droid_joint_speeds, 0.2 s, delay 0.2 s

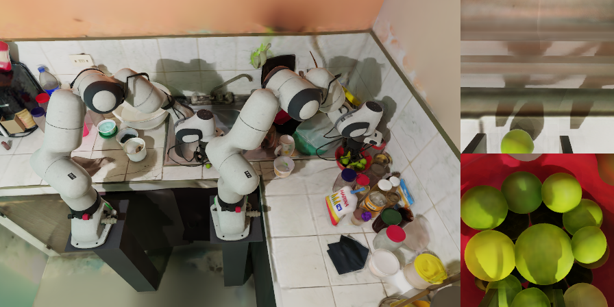R joints -59 28 -13 -113 10 142 -2, 210 -897 91, 1 -4 -100, -96 -26 0, 44. L joints -37 33 -25 -120 25 148 -80, 258 -206 27, 0 -1 -100, 0 -100 1, 57. Camera -599 -267 1189, 62 -3 -78, -5 -100 0

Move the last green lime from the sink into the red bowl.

[0.13, -0.18, -0.06, -0.18, -0.13, -0.04, 0.15, 0.49, 0.29, -0.37, -0.17, -0.27, -0.22, -0.10, 0.26, 0.36]
